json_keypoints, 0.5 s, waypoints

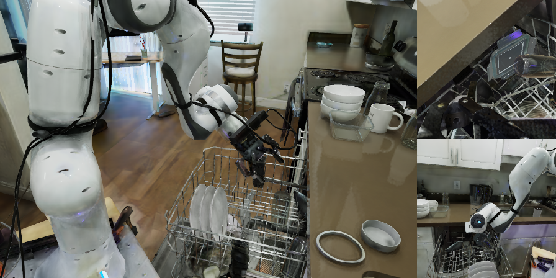R 547 -75 -4, 31 -73 -61, -91 -4 -42, 89. Camera -30 -507 493, 52 71 -48, 81 -59 1
{"arm": {"points": [509.2, 12.2, 69.2, 596.0, -73.2, 19.1, 497.4, -77.7, -26.3]}}

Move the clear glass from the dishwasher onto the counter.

{"arm": {"points": [618.9, 81.0, -34.8, 688.4, 25.6, -132.1, 591.0, -19.7, -115.1]}}
